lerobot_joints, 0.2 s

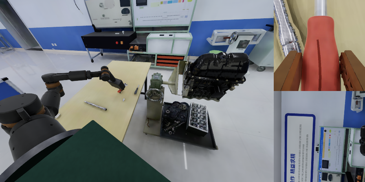R joints 142 14 150 136 101 -88 -33, 107 -494 620, 99 1 15, 15 -1 -99, 72. L joints 7 25 -2 -103 -67 66 -46, 530 561 66, 37 1 -93, 5 -100 1, 22. Base. Head 35 43. Camera 92 32 625, 59 46 -67, 57 -82 -6
{"right_j1.pos": 142.1, "right_j2.pos": 13.8, "right_j3.pos": 150.0, "right_j4.pos": 135.9, "right_j5.pos": 101.4, "right_j6.pos": -88.4, "right_j7.pos": -33.3, "right_grip.pos": 100, "left_j1.pos": 6.6, "left_j2.pos": 25.1, "left_j3.pos": -1.6, "left_j4.pos": -103.2, "left_j5.pos": -67.2, "left_j6.pos": 65.9, "left_j7.pos": -46.2, "left_grip.pos": 31, "forward.pos": 0.0, "left.pos": 0.0, "turn_left.pos": 0.0, "pan.pos": 35.0, "tilt.pos": 43.1}

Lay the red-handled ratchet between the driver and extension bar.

{"right_j1.pos": 142.1, "right_j2.pos": 13.8, "right_j3.pos": 150.0, "right_j4.pos": 135.9, "right_j5.pos": 101.4, "right_j6.pos": -88.4, "right_j7.pos": -33.3, "right_grip.pos": 100, "left_j1.pos": 6.6, "left_j2.pos": 25.8, "left_j3.pos": -1.8, "left_j4.pos": -102.1, "left_j5.pos": -66.7, "left_j6.pos": 66.4, "left_j7.pos": -47.3, "left_grip.pos": 23, "forward.pos": 0.0, "left.pos": 0.0, "turn_left.pos": 0.0, "pan.pos": 34.8, "tilt.pos": 42.9}
